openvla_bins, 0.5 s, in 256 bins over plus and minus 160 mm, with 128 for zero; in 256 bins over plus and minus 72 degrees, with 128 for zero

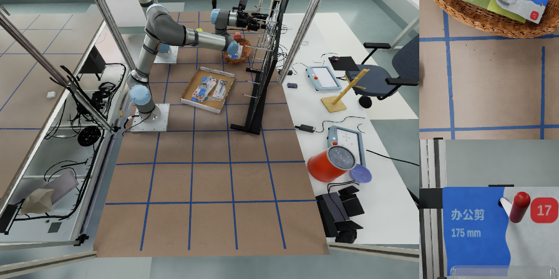R 330 -669 954, 96 22 -15, -27 85 -46, 82. L 34 -987 1281, 1 49 87, 1 87 -49, 87. Camera 997, -1 -48 -87

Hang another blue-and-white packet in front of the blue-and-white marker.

131 129 127 128 128 128 121 128 128 128 128 128 128 254
